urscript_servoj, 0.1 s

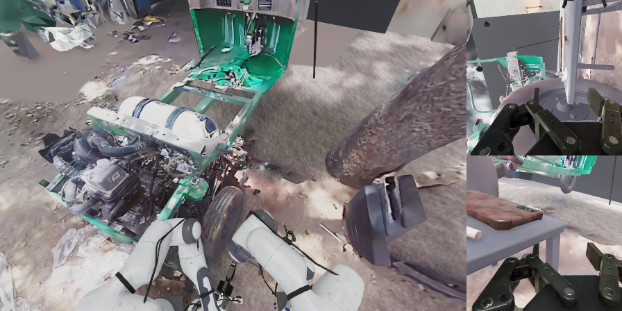R joints 43 92 -13 -129 -144 68 26, 423 -300 173, 99 15 -8, 16 -98 13, 69. L joints -11 101 -21 -130 -152 44 133, 241 -32 229, 90 -44 8, 9 1 -100, 69. Camera -40 -45 1427, 64 0 -76, -3 -100 -3
servoj([0.7518, 1.6087, -0.2288, -2.2449, -2.5130, 1.1883, 0.4457]) # right
rq_move(56) # right
servoj([-0.1939, 1.7625, -0.3680, -2.2738, -2.6590, 0.7721, 2.3172]) # left
rq_move(57) # left

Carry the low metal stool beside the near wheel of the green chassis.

servoj([0.7560, 1.5975, -0.1967, -2.2613, -2.5229, 1.2178, 0.4440]) # right
rq_move(55) # right
servoj([-0.1706, 1.7388, -0.3641, -2.3021, -2.6659, 0.8378, 2.2989]) # left
rq_move(55) # left
